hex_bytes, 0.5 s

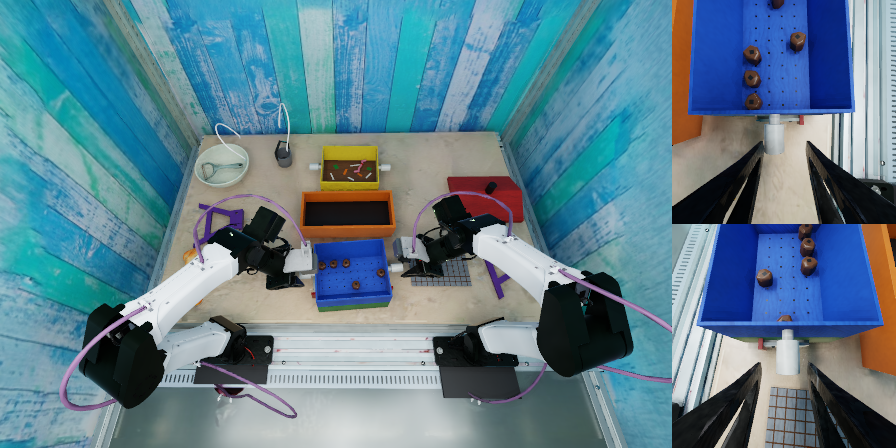R 160 758 300, -63 77 -5, -7 1 100, 43. L -111 750 274, 50 87 1, 6 -3 -100, 44. Camera 852, -2 87 49, 100 2 0

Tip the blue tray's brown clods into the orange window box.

80380289480080080084D7F57FD89D7FE7F680A838
